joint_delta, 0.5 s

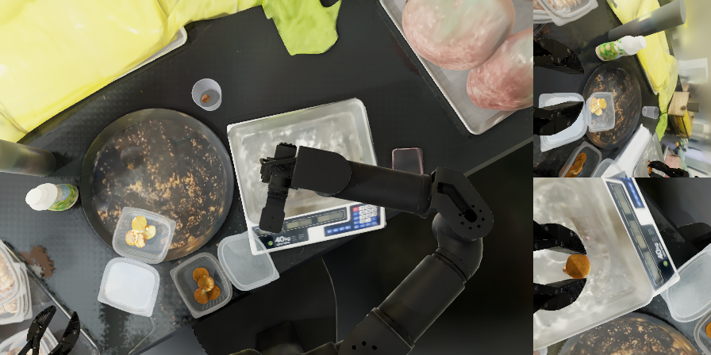R joints -76 -70 82 -123 9 0 86, 361 -242 136, -3 0 -100, 60 80 -2, 38. L joints 36 22 57 -154 17 56 -73, 285 331 217, 62 -53 -57, -65 -76 0, 43. Camera 319 -188 1396, 5 -2 -100, -42 -91 0

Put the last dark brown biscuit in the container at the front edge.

R437580467439445427578493 L500500500500500500500501
